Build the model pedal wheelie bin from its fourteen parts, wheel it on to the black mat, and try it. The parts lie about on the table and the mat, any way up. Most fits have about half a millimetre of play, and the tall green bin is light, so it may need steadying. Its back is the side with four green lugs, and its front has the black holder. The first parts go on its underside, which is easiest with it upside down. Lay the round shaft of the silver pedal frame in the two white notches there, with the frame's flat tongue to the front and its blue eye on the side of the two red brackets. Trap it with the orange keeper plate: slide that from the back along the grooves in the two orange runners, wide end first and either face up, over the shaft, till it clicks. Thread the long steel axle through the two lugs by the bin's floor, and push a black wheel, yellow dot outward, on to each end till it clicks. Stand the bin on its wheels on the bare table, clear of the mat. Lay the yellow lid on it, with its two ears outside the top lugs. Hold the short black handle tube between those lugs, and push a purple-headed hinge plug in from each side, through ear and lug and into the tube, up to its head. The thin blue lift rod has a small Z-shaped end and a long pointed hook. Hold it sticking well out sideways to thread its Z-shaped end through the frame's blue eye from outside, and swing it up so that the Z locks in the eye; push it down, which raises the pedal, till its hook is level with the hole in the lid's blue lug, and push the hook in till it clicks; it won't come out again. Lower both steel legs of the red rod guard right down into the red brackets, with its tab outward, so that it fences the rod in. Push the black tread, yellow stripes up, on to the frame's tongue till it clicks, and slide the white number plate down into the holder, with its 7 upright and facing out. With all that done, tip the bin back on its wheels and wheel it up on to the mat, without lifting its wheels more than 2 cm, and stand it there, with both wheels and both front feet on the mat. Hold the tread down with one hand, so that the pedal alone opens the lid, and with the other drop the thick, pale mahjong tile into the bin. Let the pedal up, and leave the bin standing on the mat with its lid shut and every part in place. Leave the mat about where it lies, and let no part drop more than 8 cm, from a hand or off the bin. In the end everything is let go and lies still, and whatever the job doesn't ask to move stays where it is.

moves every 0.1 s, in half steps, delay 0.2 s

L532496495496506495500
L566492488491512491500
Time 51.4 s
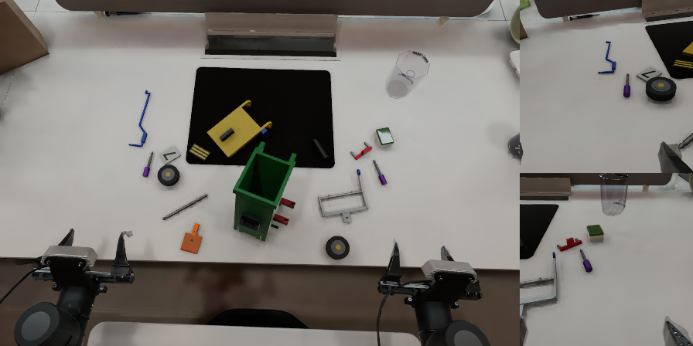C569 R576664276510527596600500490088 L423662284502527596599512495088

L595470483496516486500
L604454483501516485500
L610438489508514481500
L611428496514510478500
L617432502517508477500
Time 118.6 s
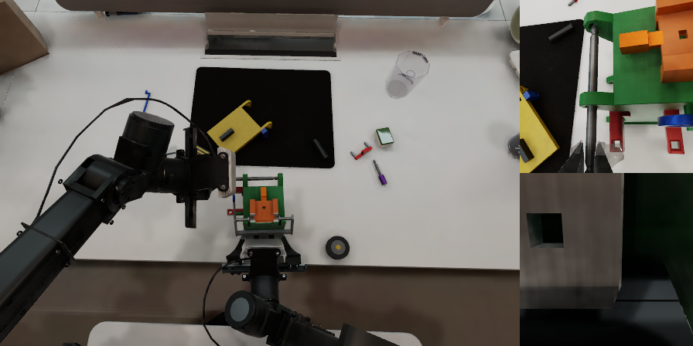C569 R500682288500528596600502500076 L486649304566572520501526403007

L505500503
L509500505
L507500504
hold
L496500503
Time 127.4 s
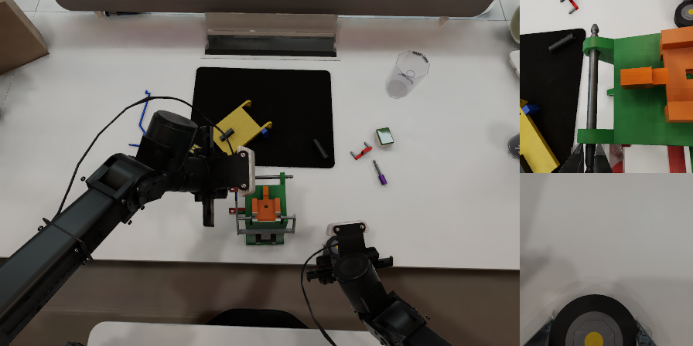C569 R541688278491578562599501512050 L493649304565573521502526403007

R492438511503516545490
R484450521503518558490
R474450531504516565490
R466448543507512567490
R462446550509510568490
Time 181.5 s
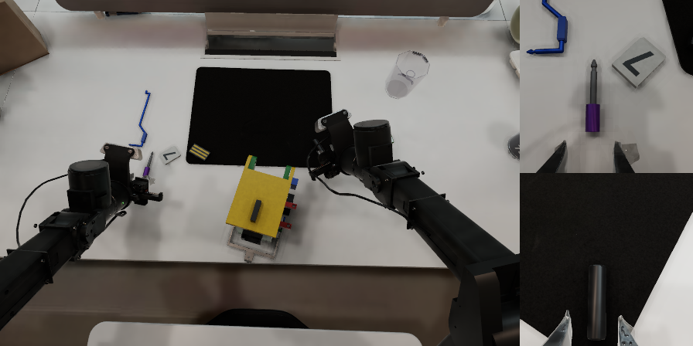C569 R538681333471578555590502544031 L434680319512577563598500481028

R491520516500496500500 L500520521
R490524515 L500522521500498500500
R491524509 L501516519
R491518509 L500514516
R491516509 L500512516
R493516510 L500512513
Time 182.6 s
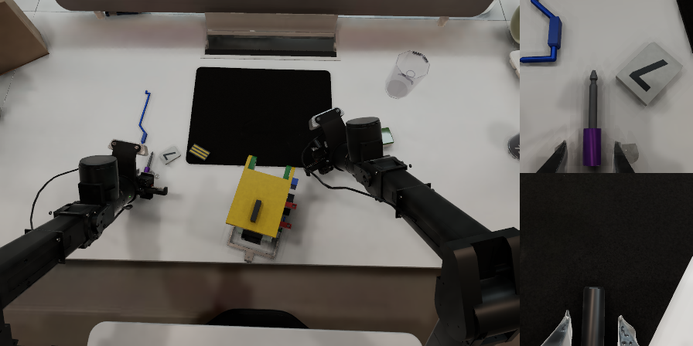C569 R536687338470578555589503545031 L434687324512577563598500481028

R497504501501500498469 L499502506500498500472
R498504499501500498481 L498502504500498500484
R501506498499500497487 L497502501500498500490
R501506498499500497487 L497502501500498500490
R501506498498500499487 L497502501499498502490
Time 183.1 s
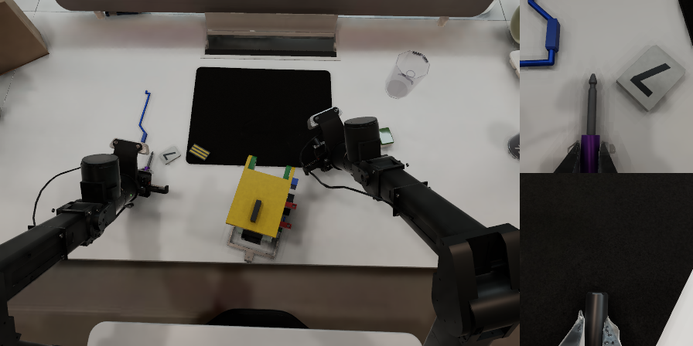C569 R536688339470578555589502546013 L434687325512577563598500481011

R501506498
R501504498
R501504498
R501504498
hold
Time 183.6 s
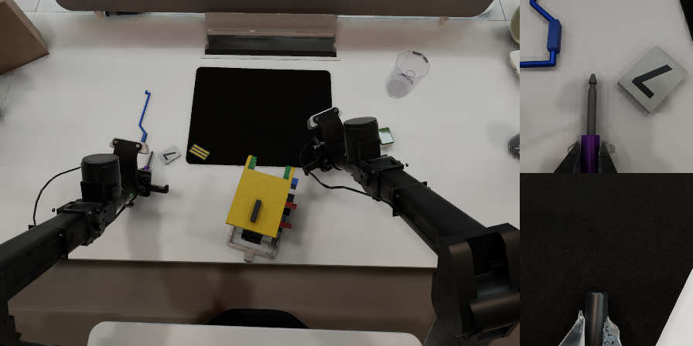C569 R536688339470578555589502546013 L434687326511577563598501481012

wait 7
R501474498498498499490 L500476500500502500490
R502446496498496499490 L502450501500506500490
R505406496496478498490 L501428519503526506490
R509370500498460499490 L502422535505544512490
R491356479495446504490 L510426519508558515490
R469362447491440509490 L526430498508564515490
R440374422485442515490 L545430474509568514490
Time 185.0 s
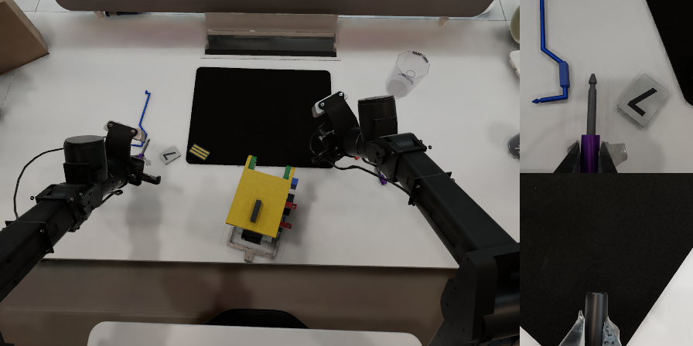C569 R538669338462581545579504561013 L434674330519577561592507463011

R431378413485446519490 L555424466512570511490
R420390407484450521490 L566426454514570508490
R411400404482454525490 L571428447517568507490
R401428410477460522490 L577434446517568507490
R395444416475464521490 L578438449518568505490
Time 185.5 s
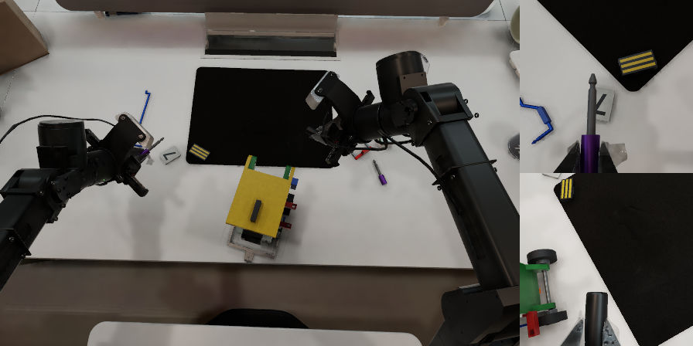C569 R523643321438577515548522585013 L445659321541575551562518424011

R405478440476474515490 L576444455519568503490
R417502460479482509490 L576448459521568502490
R450520482486492504490 L577456475524566502490
R473524490493498505490 L578464485525566500490
R490506497 L577478505523564499490
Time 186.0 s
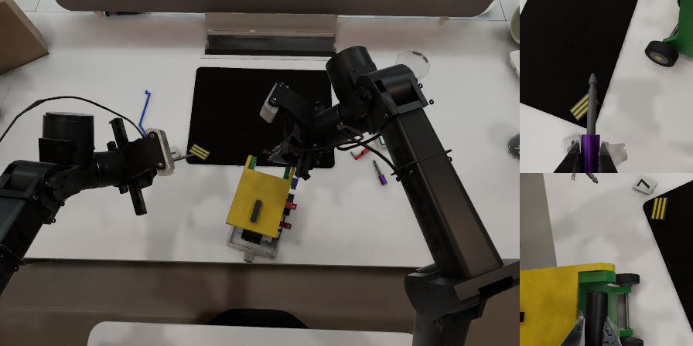C569 R503640309432573490529540587013 L461647312560572536518532407011

R493488501503500506490 L577484517524562497490
R496480500506500506490 L569496523522552496490
R496480500504500505490 L562502524521544495490
R496480500504498505490 L550500513514526496490
R496480498504498505490 L543496500507514495490
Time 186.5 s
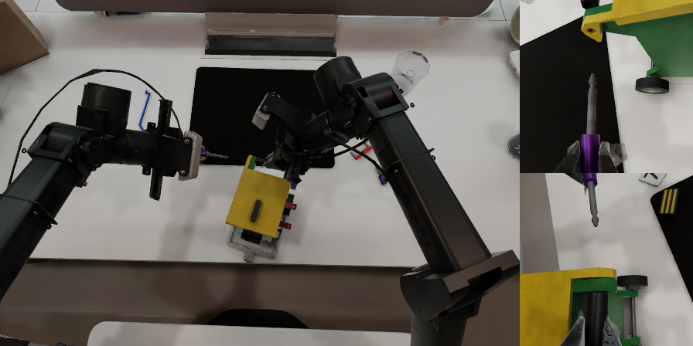C569 R503644308432572488530542586013 L475647317571568520479546414011

R497488496 L528488495505506496490
R499492497 L513490500505504496490
R498494499 L506492501
R498496499 L503492504
L504492502
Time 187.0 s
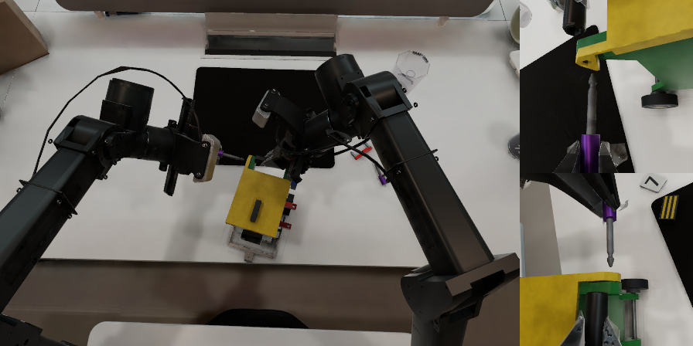C569 R502642308431571489529541586013 L481647316572567517474549417012

L504492502
L502492501
L503494499
L503496499
L503496499
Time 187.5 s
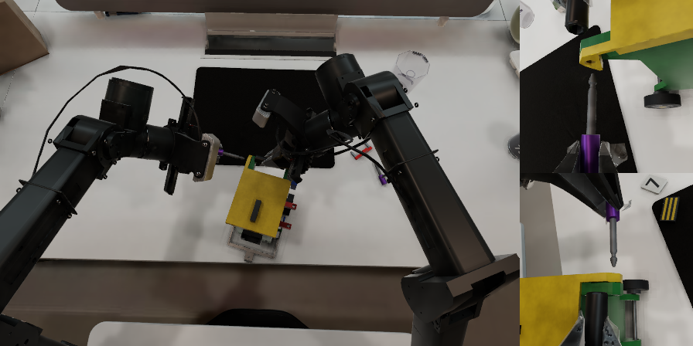C569 R502641308431571489529541587013 L481647317573567518474550417012

hold
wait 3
R501502503
R503504504502500501490
R503504504
R503504504
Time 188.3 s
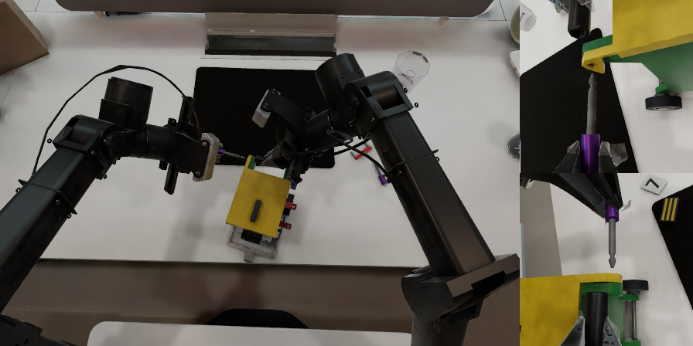C569 R502641308430571489528541587013 L481646317573566517474550417012

R503502504
R504504502
R502506501
R502508501
R501506503
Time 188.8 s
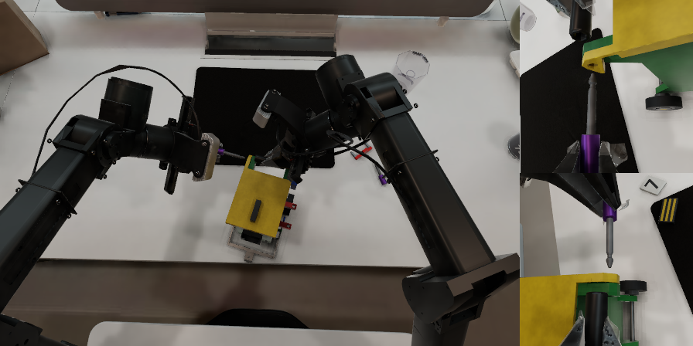C569 R502642309430571490528541587013 L481646317573566517474550417012

R502506501
R502512501
R502516501
R504514502
R504514502
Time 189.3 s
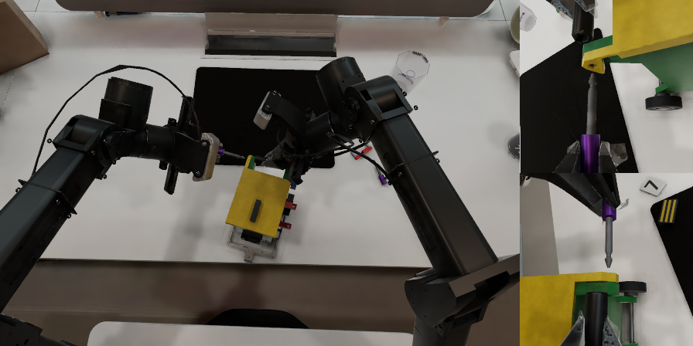C569 R502643309429570490527540587013 L481646317573566517474550417012

R504514500
R504514500
R504514500
R504514500497502496490
R504514500
R504512500497502494490
R502506501
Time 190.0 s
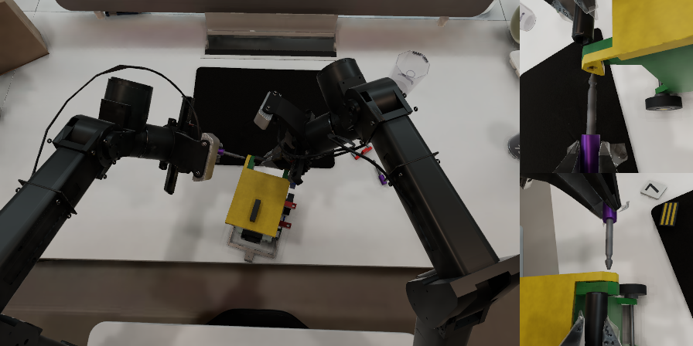C569 R502644309429570490527540587013 L481646317573566517474550417012

hold
R499496502
R499496502
R499496502
R499496502
hold
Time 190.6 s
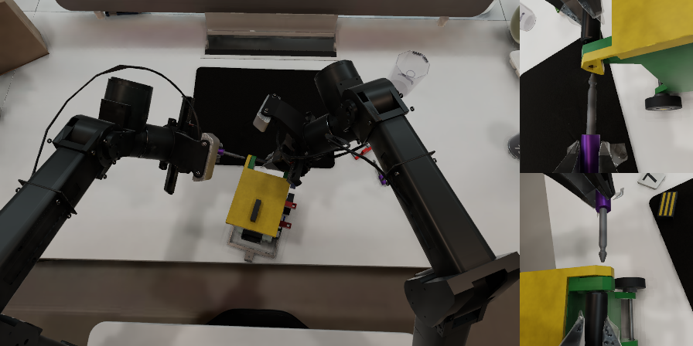C569 R503645309431571490529540587013 L481646317573566517474550417012

hold
hold
hold
hold
R502506501499498497490
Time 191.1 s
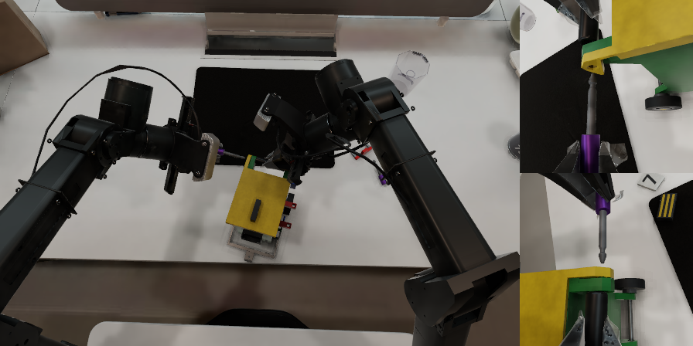C569 R502645309430571490529541587013 L481646317573566517474550417012

R504512502499496493490
R504514502498496492490
R504510500499496493490
R503506499
R503504499
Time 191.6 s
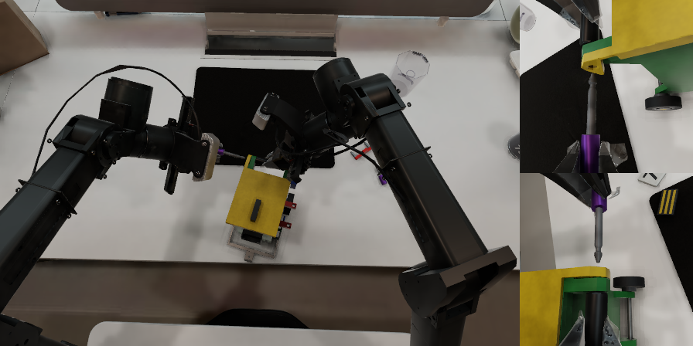C569 R503646309432572487528542586013 L481646317573566517474550417012

R503504499
R502504501
hold
hold
hold
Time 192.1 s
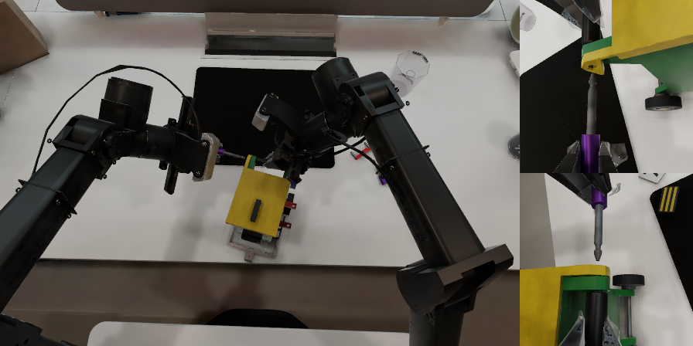C569 R503646309433573487528541587013 L481646317573566517474550417012

hold
L511500497
L521500495498498499490
L523500494
L520502497
L509502500
hold
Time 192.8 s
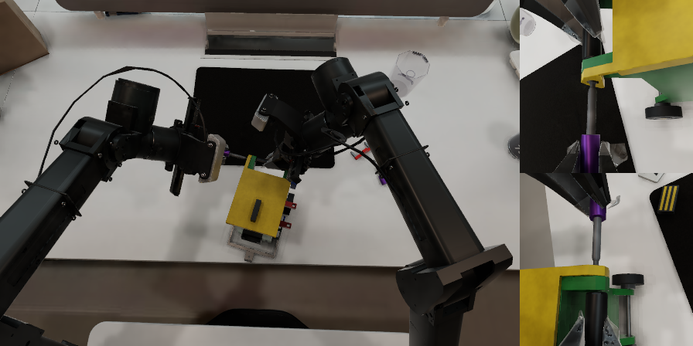C569 R503646309433573487528541587013 L485646316574565516475549417012

hold
L501500503
L504500502
L504500502
L504500500
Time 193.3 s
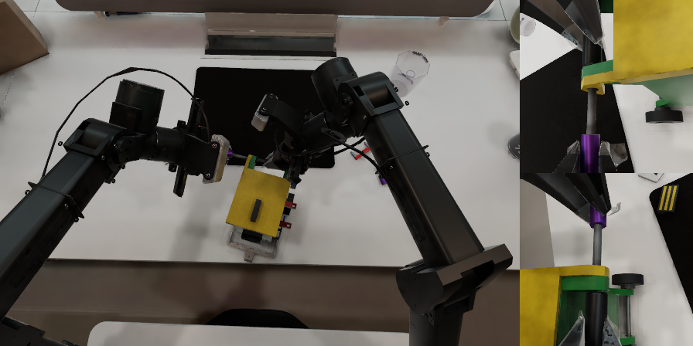C569 R503646309433573487528541587013 L486646316574566517475550417012

L504502500
L505500498
L507500499
L510500498
L507500499
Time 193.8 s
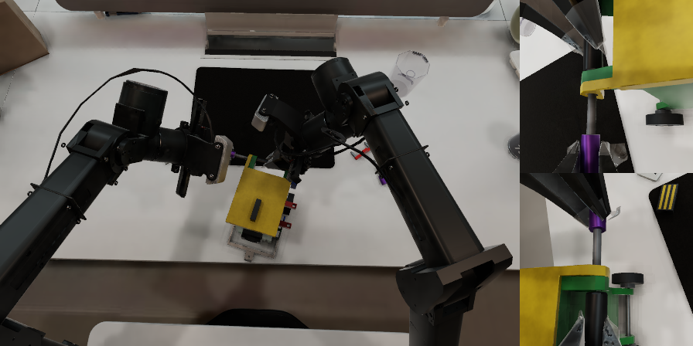C569 R503646309434574487528541587013 L487646315573566517475550417012

hold
hold
hold
L513500498500500500490
L525500495
L529498493500502500490
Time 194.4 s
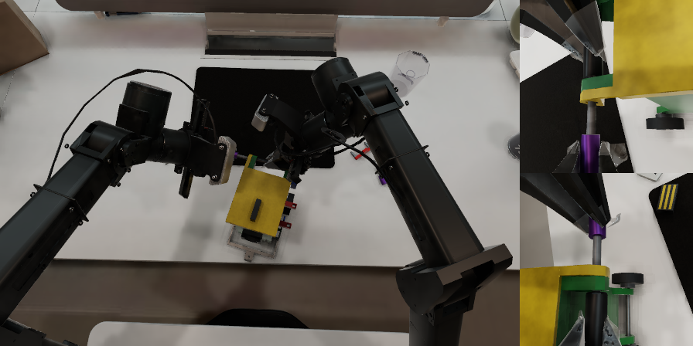C569 R503646309434574487528541587013 L488646315573566518475550417012

R496500498 L527500492
R496500500 L520500493
R494500499 L517500493
R491500500 L520500493
R489500499 L523500492499506497490
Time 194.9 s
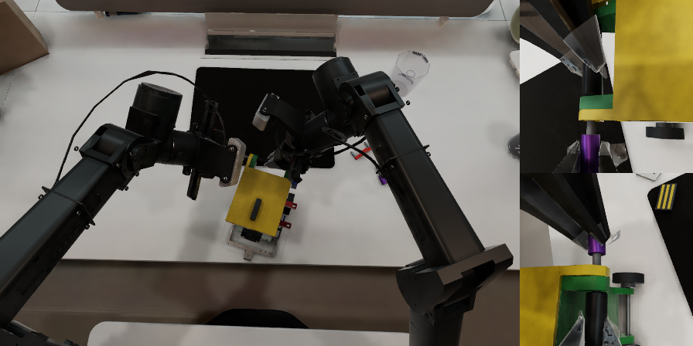C569 R504646310434574488529540587013 L491646314572567519476550417012

R488498498 L524500490499506497490
R486498497 L524500488500506496490
R486500497 L524500488500508496490
R486500497 L523500487498508495490
R488498493 L518498487498508495490
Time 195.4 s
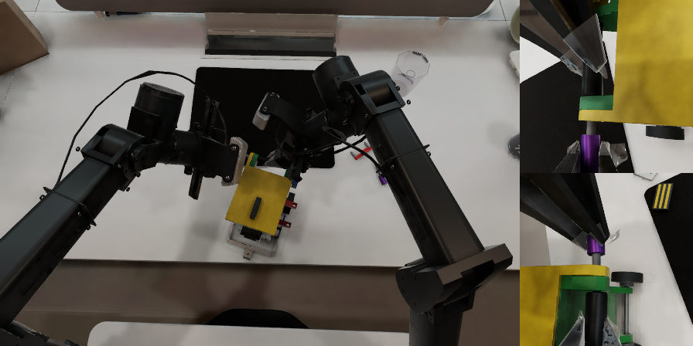C569 R504646310434575489529539587013 L492646315572567520477550417012

R490498493 L514498487498510495490
R492498494 L511498488498510495490
R493498492 L509498487498510495490
R495498493 L511498488496510495490
R495498493 L511498488496508495490
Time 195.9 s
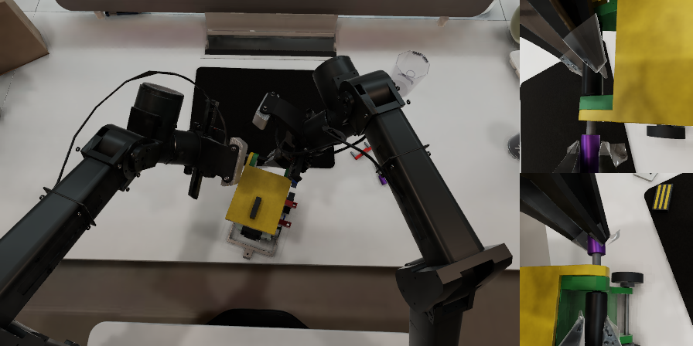C569 R504646310434574488529540587013 L491646315572567520476551417012

R495498493 L512500486496508495490
R495498493 L512500486497508494490
R497498494 L511500488497508494490
R497498494 L511498488497506494490
R498498495 L509498491497504496490
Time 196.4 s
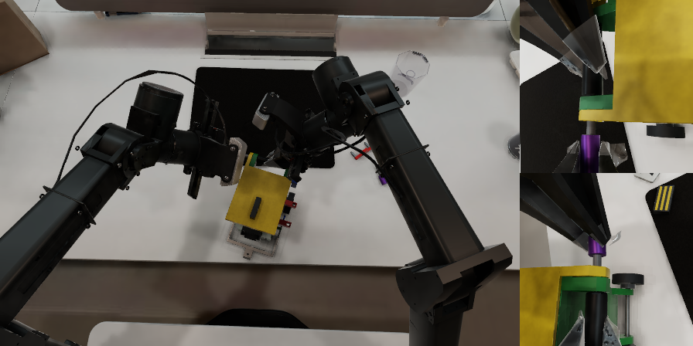C569 R503646310433574488528540587013 L492646315572566519475550417012

L508498493
L507498495
L506498497
L506498497
L506498497
L504498497
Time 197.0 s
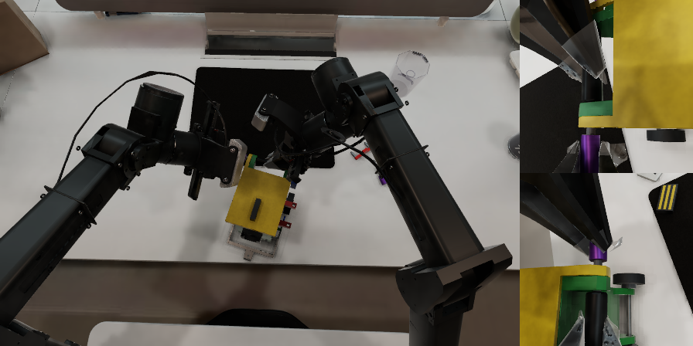C569 R503646309433574487528541587014 L492646314573566517474550417012

L504498497
L504498497
L504498497
L503498499
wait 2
R496500503 L507498499500504500490
R495500504 L514500499
R493500505 L518500496
R488500505 L521500495
R484500505 L519500494
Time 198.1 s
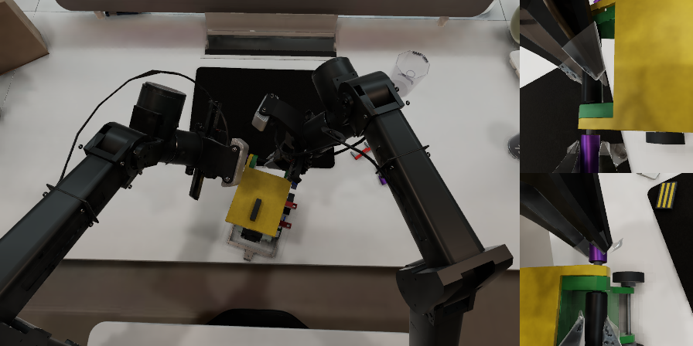C569 R504646309435575488530540587013 L493646314573566516474549417012

R484500505 L520500493
R482500504 L519498494
R484500505 L514500494
R487498502501498507490 L507498495
R488498501501498507490 L502498496
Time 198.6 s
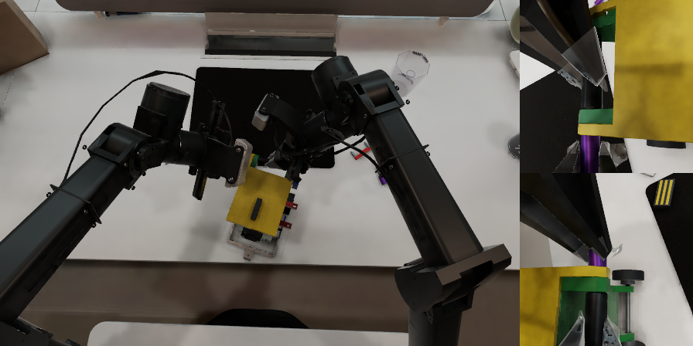C569 R504646310435575488530540586014 L494646314573566517474549417012

R490498502502498508490 L501498498
R491498500501498507490 L499498497
R494498499502498505490 L496498498
R494498499 L496498498
R496498500
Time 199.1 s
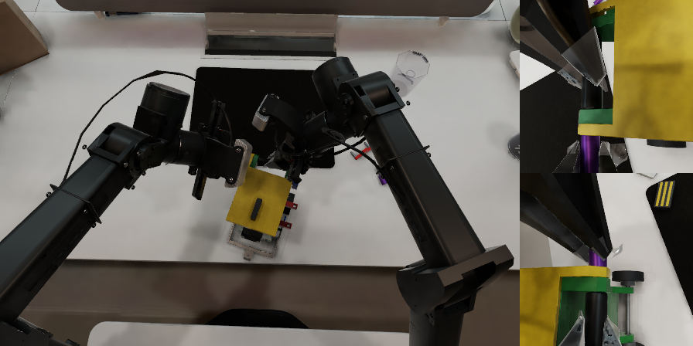C569 R504646309434575488530540587014 L494646314573566517473550418012

R496498500
R496498500
R496498500
R496500500
hold
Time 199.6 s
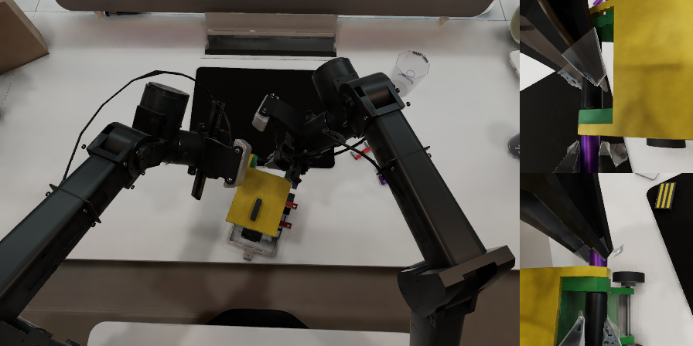C569 R503646309434574488529540587014 L494646314573566516473550417012

hold
hold
hold
R499498502499500502514
hold
hold
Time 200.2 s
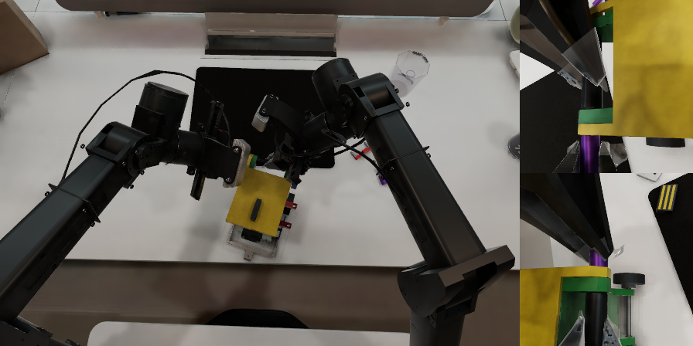C569 R503646309433573488528540587015 L493646314573566516473549417012

R515510506499504493493 L485510515503494506490
R515508506499504493491 L485510515503494506490
R515508506499504493494 L486510513503494506490
R512508504498504495500 L487508511503494506490
R510506503 L489506508502494505490
